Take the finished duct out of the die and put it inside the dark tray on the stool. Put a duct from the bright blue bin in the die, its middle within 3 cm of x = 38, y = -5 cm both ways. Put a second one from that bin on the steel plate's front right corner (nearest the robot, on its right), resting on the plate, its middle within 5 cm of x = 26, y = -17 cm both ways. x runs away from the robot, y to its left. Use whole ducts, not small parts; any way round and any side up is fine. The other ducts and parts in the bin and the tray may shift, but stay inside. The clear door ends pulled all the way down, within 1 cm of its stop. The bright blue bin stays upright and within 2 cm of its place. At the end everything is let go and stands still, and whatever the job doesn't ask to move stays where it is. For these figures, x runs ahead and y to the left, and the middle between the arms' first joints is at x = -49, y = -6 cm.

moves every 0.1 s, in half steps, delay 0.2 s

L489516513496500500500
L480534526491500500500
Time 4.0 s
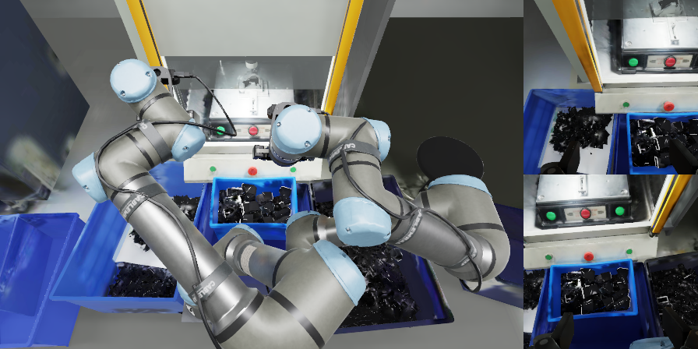C557 R512660366500588548600501498087 L438657392497588548600502502087

L463564548483502498500
L452580561479502496500
L436598566475502496500
L430602561474502498500
L421608541474502498500
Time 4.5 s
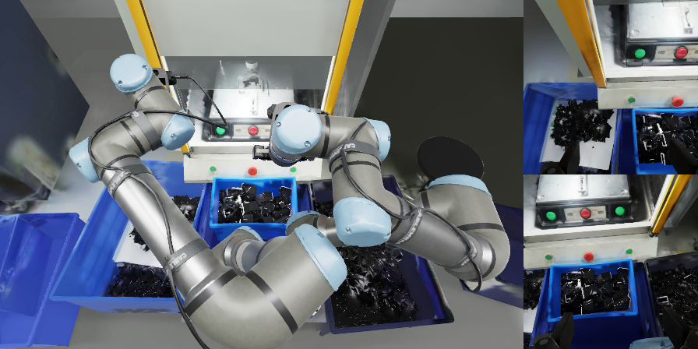C557 R512660366500588548600501498087 L431669401498592538600501501087

L416610525477502497500
R510510521503498499500 L410610502479500498500
R520520541504494500500 L407612490480500499500
R539536579511490501500 L407608476482500500500
R547546599513486500500 L405606471482500500500
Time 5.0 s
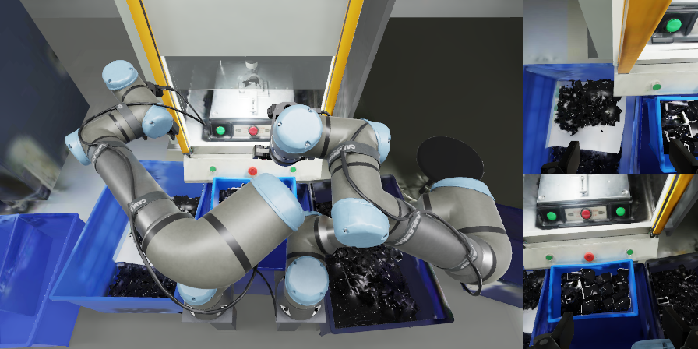C557 R513660368499587549600502499087 L413694408500598520600500500087

R559556621516486499500 L407604467482500500500
R558558622516484499500 L407606467482500500500
R550564628518484500500 L412598470485500499500
R540568627521484502500 L418592473487500500500
R523578625523484503500 L439568479489500499500
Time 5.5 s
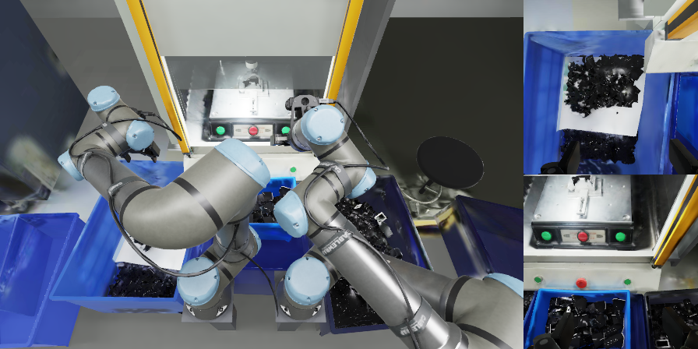C557 R524671392493581558600502510087 L391718401500600507600500500087

R512582624527484504500 L457550483491500500500
R492588619531484504500 L481522493
R482590618532486507500 L490508497
R465594610534486508500
R461594610533488510500
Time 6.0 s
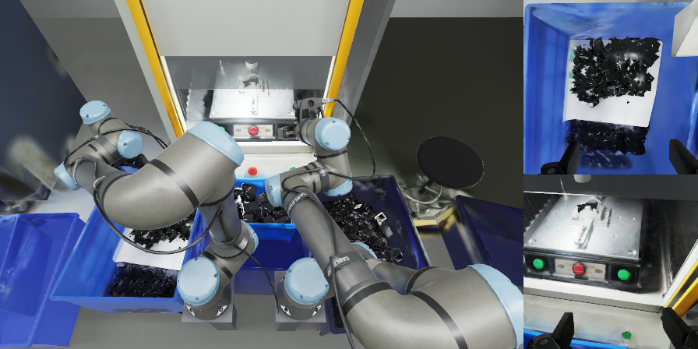C557 R527689420482566573597501523087 L380730397500600500600500500087

R452586610532492507500
R448578617530496508500
R440558625526504506500
R437546627521510508500
R432524629514520507500
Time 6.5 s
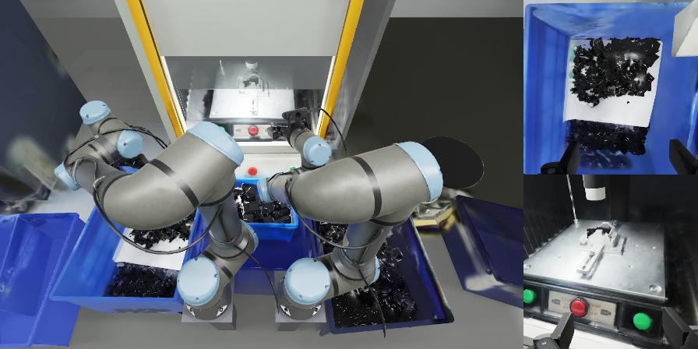C557 R517708446473545585596501529087 L380730397500600500600500500087

R429516630512524508500
R426506631511528505500
R427506629511528505500
R433506621508526506500
R437506614508524506500
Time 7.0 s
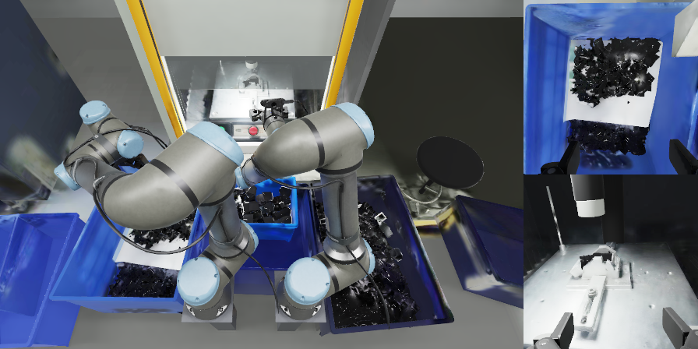C557 R501713476486533593599503514087 L380730397500600500600500500087

R453506586506518505500
R464504563505512503500
R484504528502506501500
R492502512
hold
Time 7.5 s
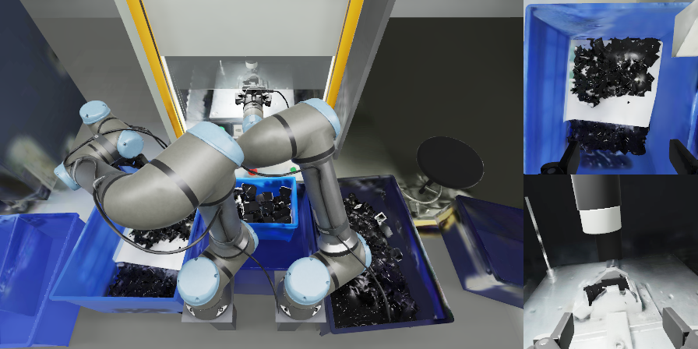C557 R489714497499528596600507499087 L380730397500600500600500500087

hold
hold
R498502521498500504500
R494504544496502504500
R491506572494502508500
R490510580494502508500
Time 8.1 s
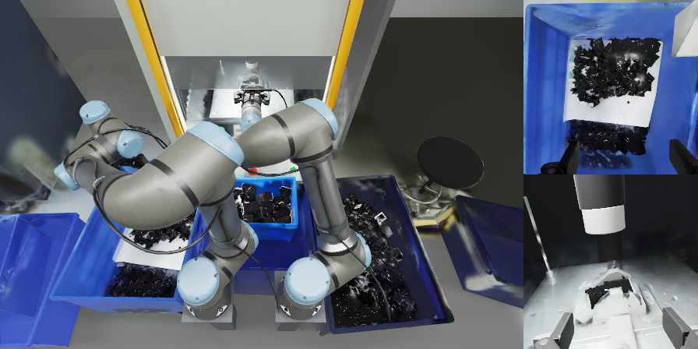C557 R489714499500528596600507498087 L380730397500600500600500500087

R492512579494502508500
R494516571495502506500
R497518555494502504500
R498520544
R500518531
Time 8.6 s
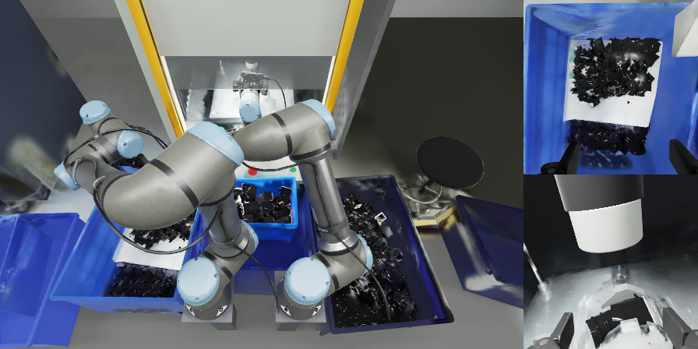C557 R487716516500533595599513496087 L380730397500600500600500500087

R501518530
R502512519498500499460
R500506509498500499460
R500500500500500500460
R500498500500500500460
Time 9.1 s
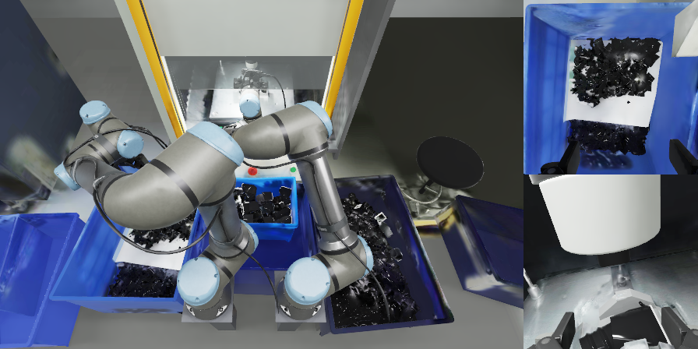C557 R487720522500534594599513495079 L380730397500600500600500500087

R500498500500500500460
R500500500500500500460
hold
hold
hold
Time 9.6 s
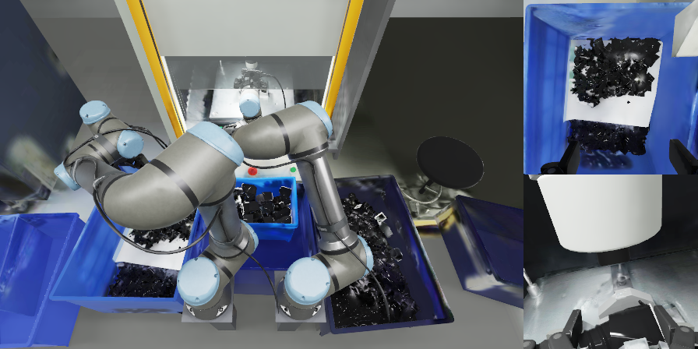C557 R487720522500534594599513495073 L380730397500600500600500500087

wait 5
R500478500505500498490
R500456500513500495490
R500434496519498494490
R499430493521496495490
R509452455516492490490
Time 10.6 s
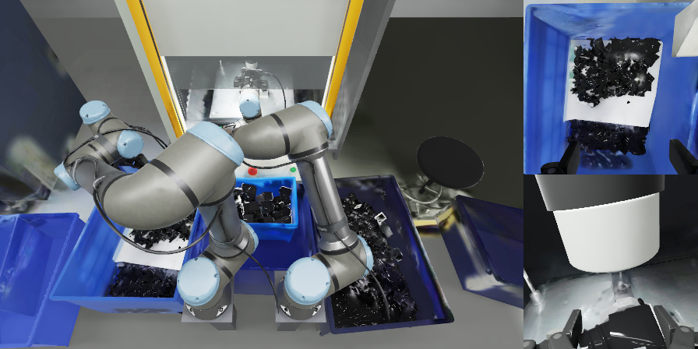C557 R487716522500530595599512496073 L380730397500600500600500500087

R517478421512490486490
R526498388506486483490
R529498383504484487490
R542504371502482492490
R551506365501480498490
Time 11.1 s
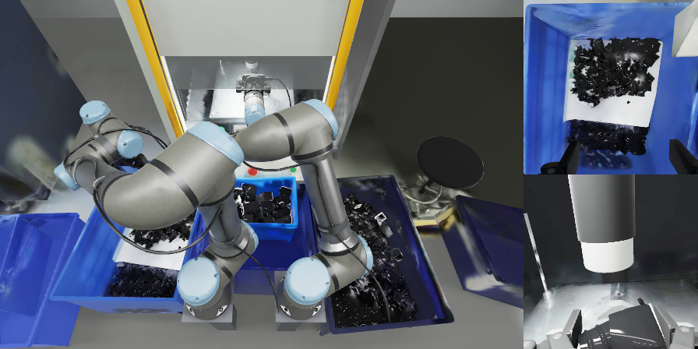C557 R490709508495521598600502504073 L380730397500600500600500500087

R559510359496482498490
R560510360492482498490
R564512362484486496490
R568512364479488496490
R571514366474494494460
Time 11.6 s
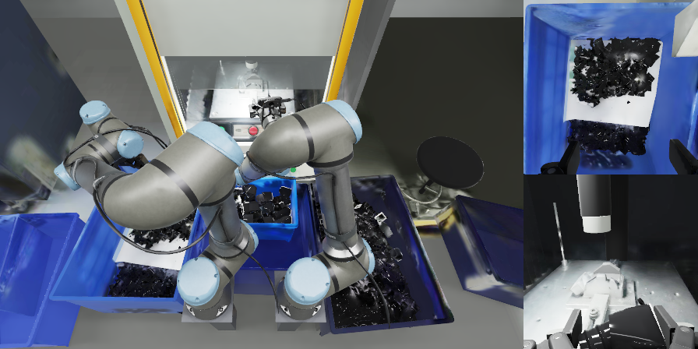C557 R502711476482524595598500519070 L380730397500600500600500500087

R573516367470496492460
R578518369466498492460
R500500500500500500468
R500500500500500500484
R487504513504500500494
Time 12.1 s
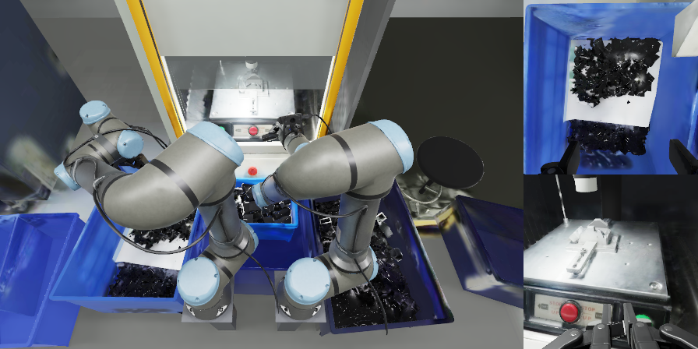C557 R517714448479544587597500523011 L380730397500600500600500500087

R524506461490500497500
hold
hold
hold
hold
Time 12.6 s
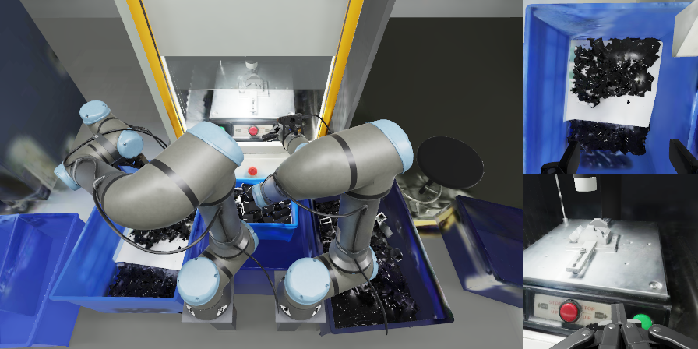C557 R517715449479543588597499523000 L380730397500600500600500500087

R495512497487502498540
R491524496475504496540
R482546491454508493540
R479560492443510489540
R475566496432512489540
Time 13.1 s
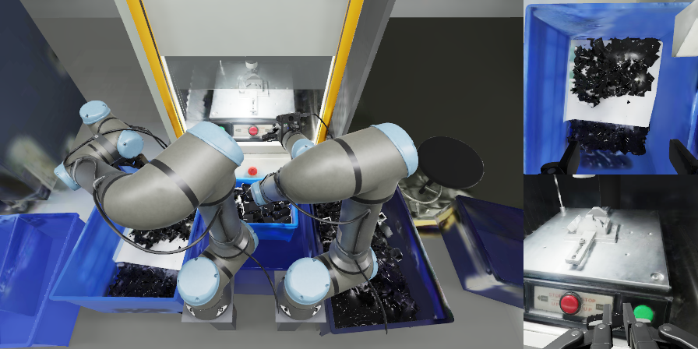C557 R516718448481553583598500522021 L380730397500600500600500500087

R475564505430514488540
R477558515433514491534
R479554521435514492521
R486542520451510496508
R488530514464508496500
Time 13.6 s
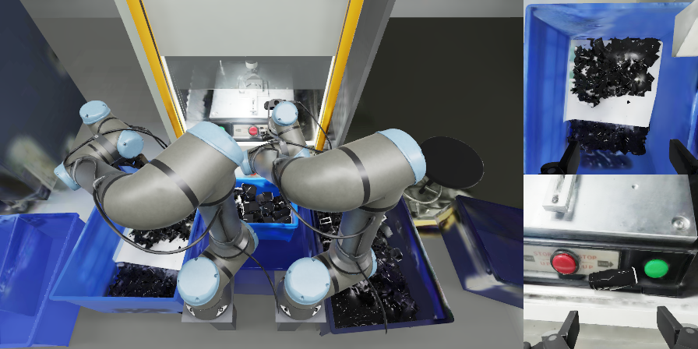C557 R510732449494588546599501511083 L380730397500600500600500500087

R496516504484504496500
R498506504492502498500
hold
hold
hold
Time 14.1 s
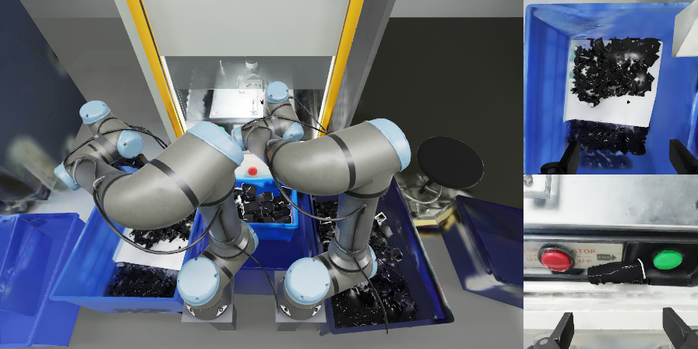C557 R509737451498596527600500507087 L380730397500600500600500500087

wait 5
R500516513502502501500
R501532530504506500500
R502542541506508501500
R502542541506508501500
R501536530504506500500
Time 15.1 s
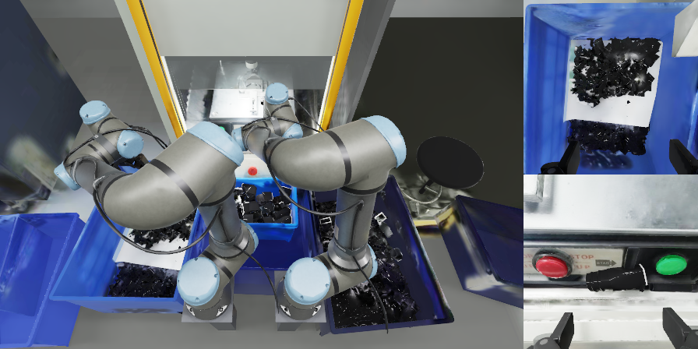C557 R509740454499596528600500505087 L380730397500600500600500500087

R501532521
R501524512
R500522509
R499520506
R499520506
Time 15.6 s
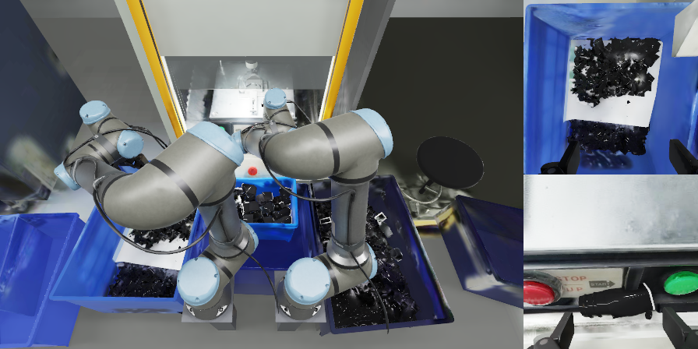C557 R509748460500595531600500502087 L380730397500600500600500500087

R501522507
R501522507
R500514504500500500460
R498504504500500500460
R499498502500500500460
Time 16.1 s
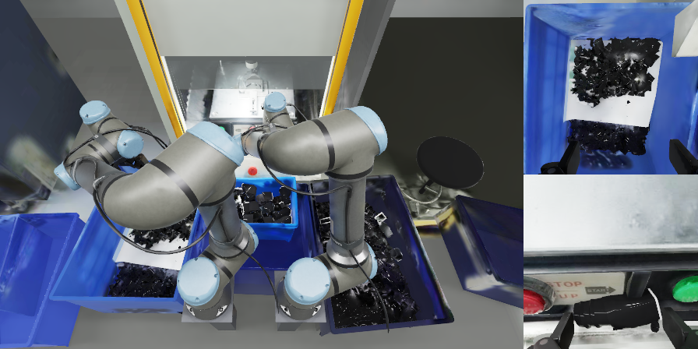C557 R509753461500595530600500502086 L380730397500600500600500500087

R499498502500500500460
R500500500500500500460
R500500500502500501460
hold
hold
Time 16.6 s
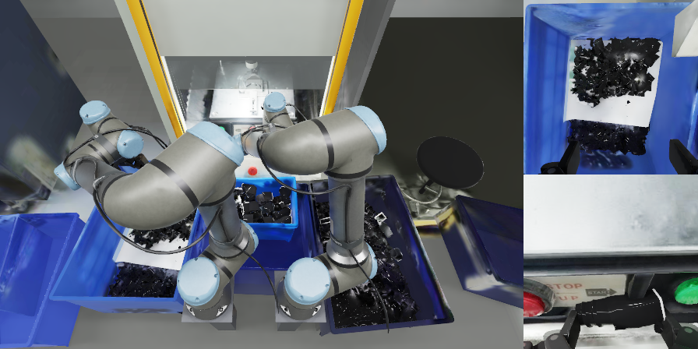C557 R509753461500595531600500502077 L380730397500600500600500500087

hold
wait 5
R499490497
R501480494
R501468489
R500462487
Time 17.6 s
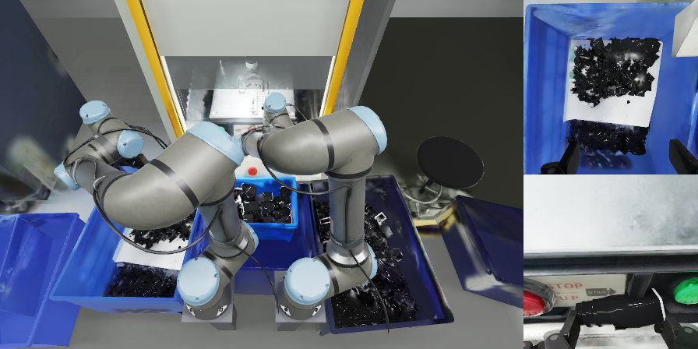C557 R509752461499595531600500502077 L380730397500600500600500500087

R498446481
R500432478
R499434479
R499448484
R499472493
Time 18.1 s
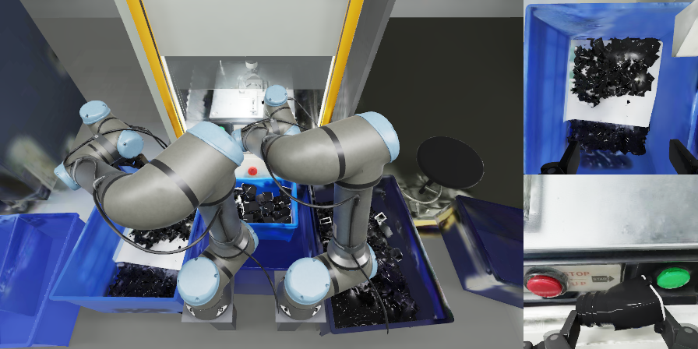C557 R509741458499595531600500502077 L380730397500600500600500500087

R499488497
hold
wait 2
R501492476
R502482452
R513478406497500501490
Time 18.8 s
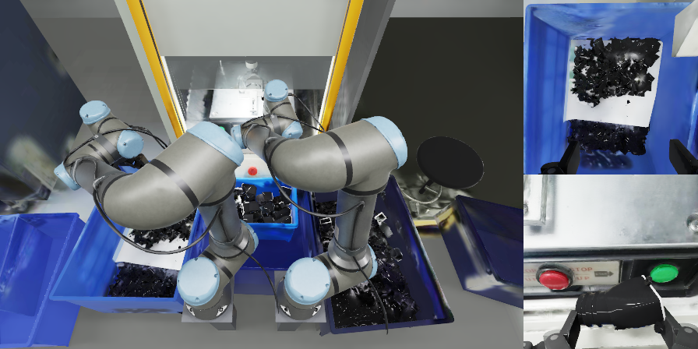C557 R509736456499595531600500502077 L380730397500600500600500500087

R522480384496500500490
R536490359493500501490
R540498357492500498490
R560508360491500500490
R574512369491500500490
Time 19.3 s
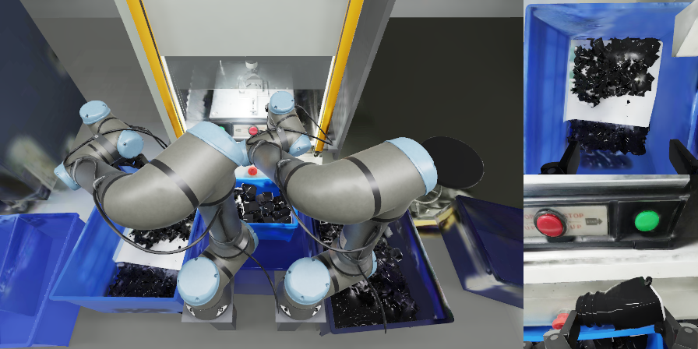C557 R514732433499596528600500502077 L380730397500600500600500500087

R600518389491500500490
R613520402491500500490
R629524421491500500490
R633526430491500500490
R636530438491502500490 L524504496
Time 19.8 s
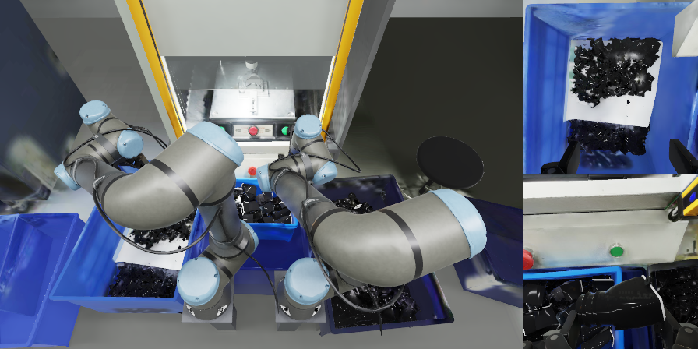C557 R534735406500598522600500501077 L380730397500600500600500500087

R638530439491502500490 L548506493
R638530441491502500490 L593512488500496500500
R638532441491500500490 L616514486
R634542441489500499490 L639518482502494501500
R633550443491500500490 L643518482
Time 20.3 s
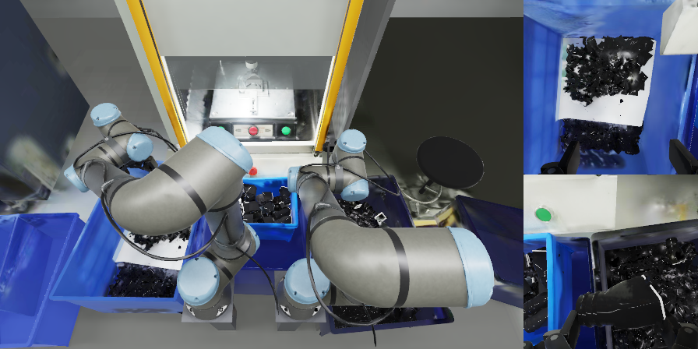C557 R565741392500599515600500500077 L391732396500600499600500501087

R614576450489500499490 L646518481502494501500
R601598454490500502490 L648518482
R564626465488500501490 L646520481500494500500
R544640470488500501490 L646524481500494500500
R517642479489500499490 L644534480500494500500
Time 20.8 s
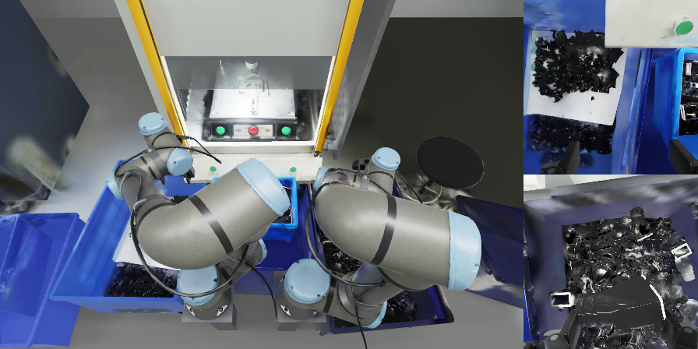C557 R592757381500600507600500500077 L424736391500600500600500505087

R513636482491500500490 L642542479500494500500
R504602487 L638554479500494500500
R503576490 L632562481502492501500
R501534494 L626578480500492500500
R502516496 L620586479500490500500
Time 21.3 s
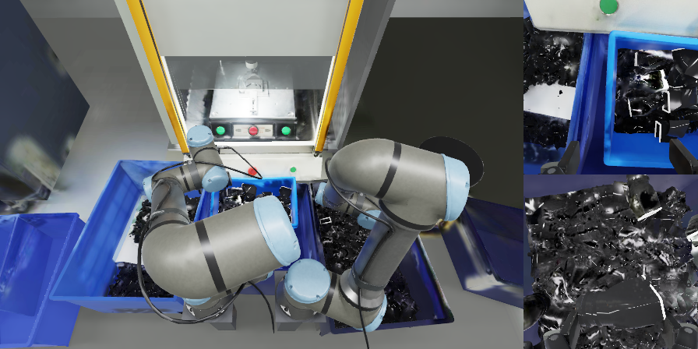C557 R596785377500600501600500500077 L456745387500600500600500510087

L610588481500492500500
L602582484500492500500
L575562488
L555546489500496500500
L525522495
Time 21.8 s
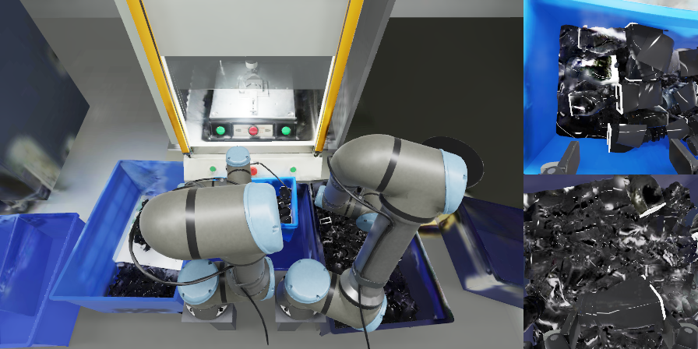C557 R596789377500600501600500500077 L481764383500600500599500516087

L511510496
hold
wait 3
R500518500 L508520502
R500536500 L515542505
R500548500 L520564505
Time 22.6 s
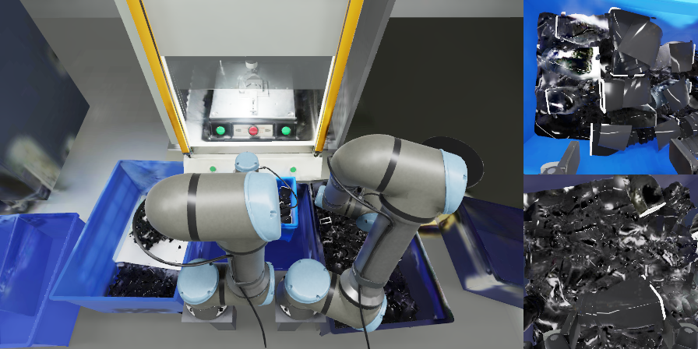C557 R596789376500600501600500500077 L486768382500600500598500517087

R500546500 L516566504
R500528500498500499514 L511560501
R500512500498500499510 L504550500
R499500502498500499510 L502534501
R499500502500500500506 L500526500
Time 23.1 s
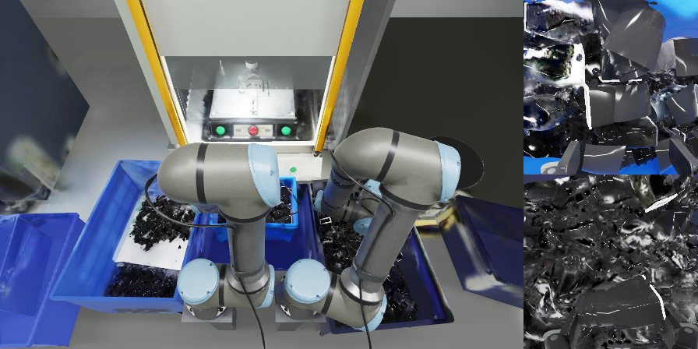C557 R596797376500600500600500500079 L489781383500600500598500517087

R501474503 L500520500
R502450501 L500520500
R504406500 L501512498
R507384499 L501506498
R523364498 L501500498500500500460
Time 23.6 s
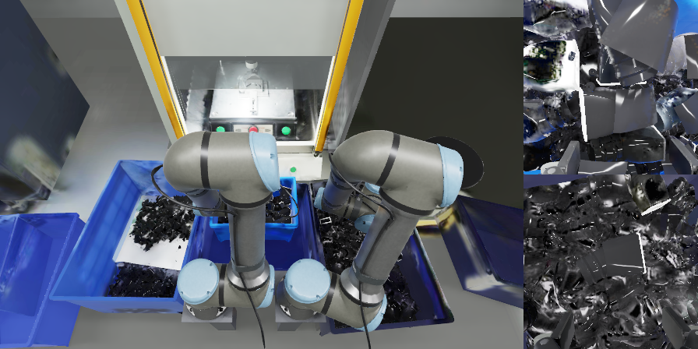C557 R597791377500600500600500500087 L489786383500600500598500517087

R538362496 L500500500500500500460
R554374495 L500500500500500500460
R561386494 L500500500500500500460
R552418494 L502500501500500500460
R538440496 L502500501500500500460
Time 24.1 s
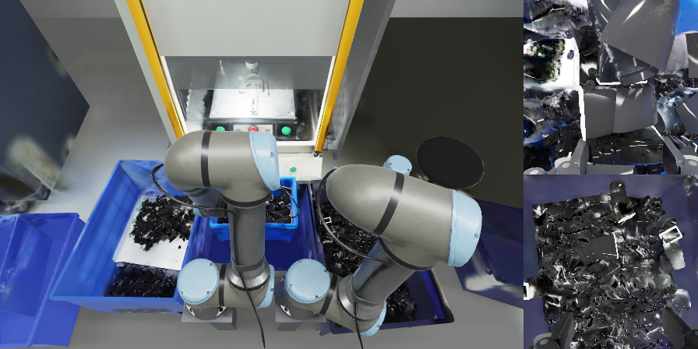C557 R604762376500600500600500500087 L489786383500600500598500517072

R516474499
R507488499
hold
hold
hold
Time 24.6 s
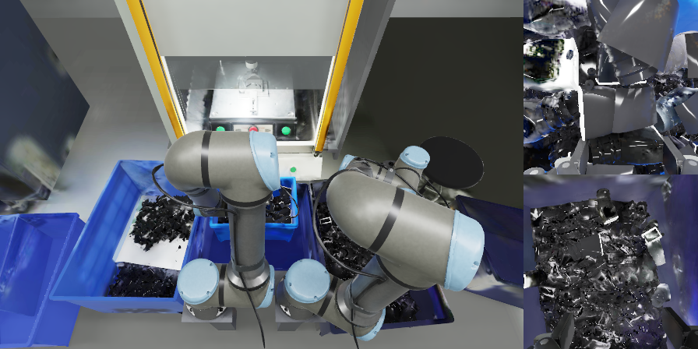C557 R610752375500600500600500500087 L490786383500600500598500517072

hold
L500490500
L500478500
L500460500
L499454502
L501430503
L501412503
L501414503
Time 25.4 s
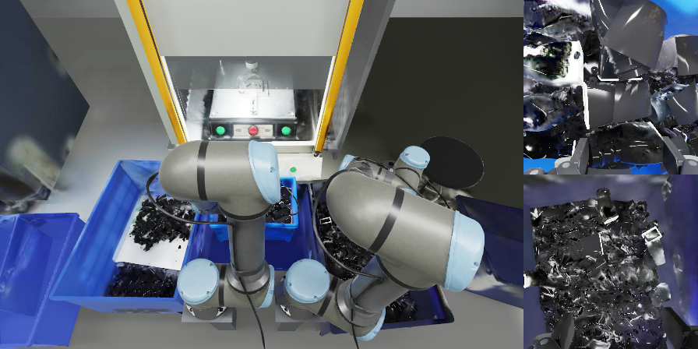C557 R610752375500600500600500500087 L490780382500600500598501517072

L499432502
L500466500
L499484502
hold
hold
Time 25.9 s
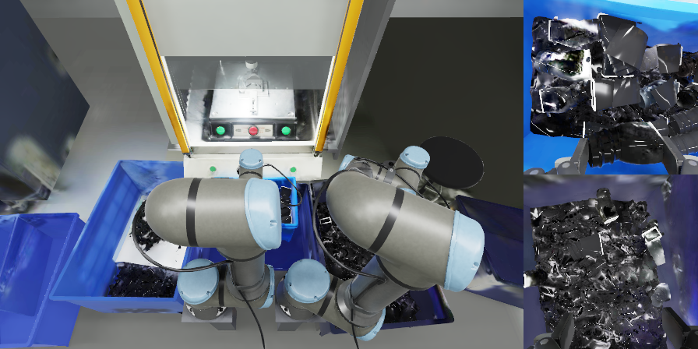C557 R610752375500600500600500500087 L490765383500600500598500517072

L499480515507504499490
L500460531513508500490
L498426562526514502490
L498408577534518503490
L497392597545520504490
L498392604549518504490
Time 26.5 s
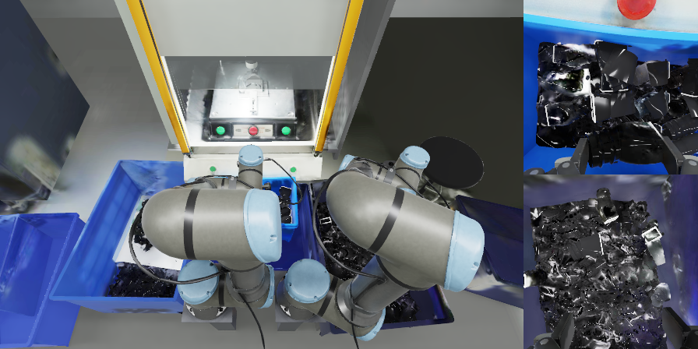C557 R610752375500600500600500500087 L489757390499599510599499512072

L499398615556512503490
L499404620561508503490
L498412626566504502490
L498420626567502500490
L499426629567502500490
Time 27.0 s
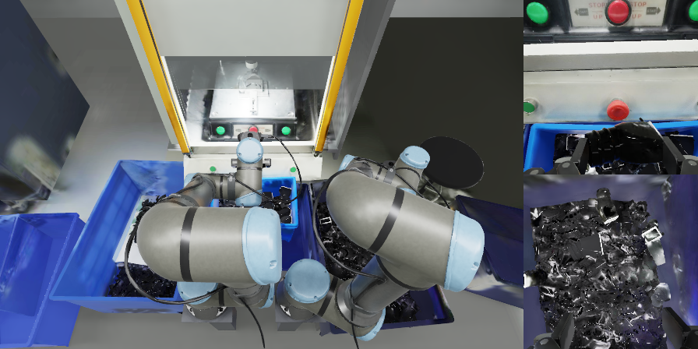C557 R610752375500600500600500500087 L489733415500586551600500501072

L500428630567500500490
L500436634562500502490
L500442639558500500490
L503458642547500501490
L502468644540500500490
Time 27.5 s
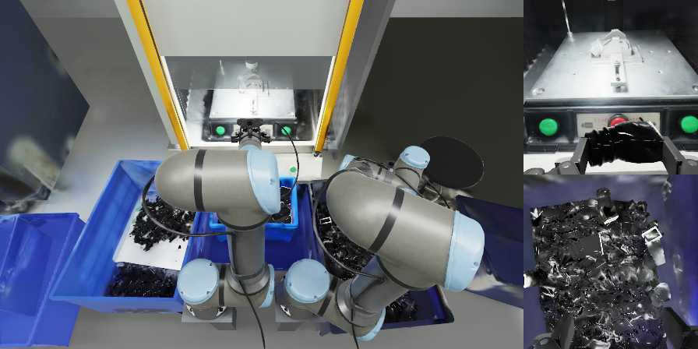C557 R610752375500600500600500500087 L489717445500549587600500500072

L502482644529500501490
L502490644524500501490
L502492640515500501490
L500492634513500500490
L502490626507500499490
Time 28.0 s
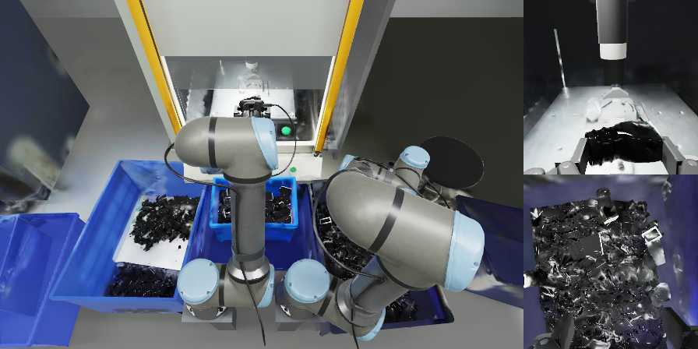C557 R610752375500600500600500500087 L490711478500524597600500500072

L500492621
L500490616
L499490614
L499506587496500500490
L498524562490500502490
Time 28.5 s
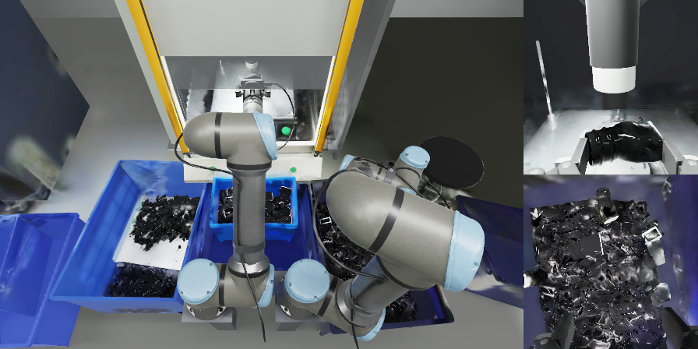C557 R610752375500600500600500500087 L490708507500519598600500500072

L500540527484500501490
L498542513484500501490
L498542499485500499490
L498538499487500500490
L500526500491500500490
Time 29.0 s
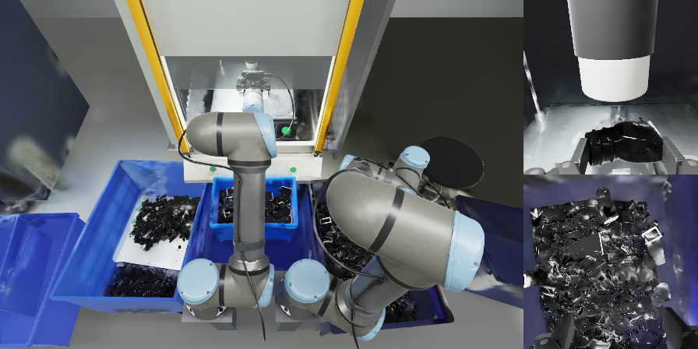C557 R610752375500600500600500500087 L490715517500528596600500500072

L500512500
hold
hold
hold
L500500500500500500515
L500500500500500500515
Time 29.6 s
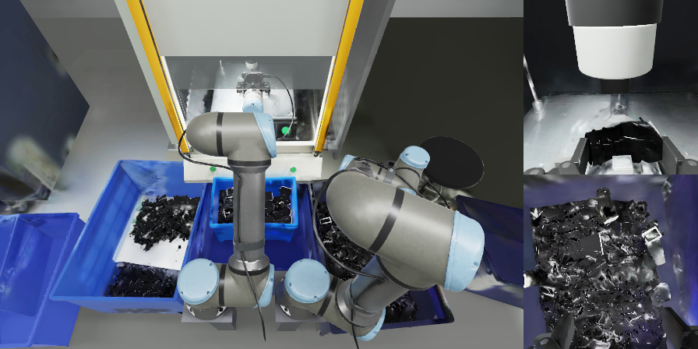C557 R610752375500600500600500500087 L490719517500533595600500500072

L500500500500500500515
L500500500500500500512
hold
hold
hold
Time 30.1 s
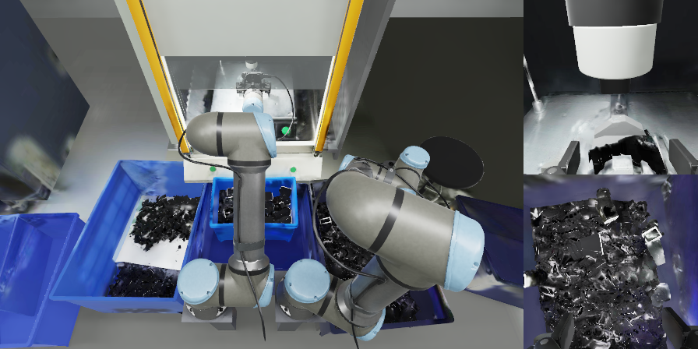C557 R610752375500600500600500500087 L490719517500533595600500500087

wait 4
L500480487509500500500
L501460471516500499500
L501460427516500499500
L500472393509500500500
L499488363
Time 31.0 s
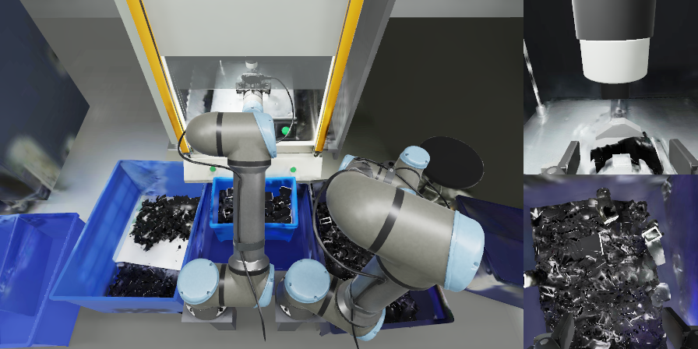C557 R610752375500600500600500500087 L490715513500527596600500500087

L497492358
L495494352
L493492352
L491494352499498497500
L491498352497498496500
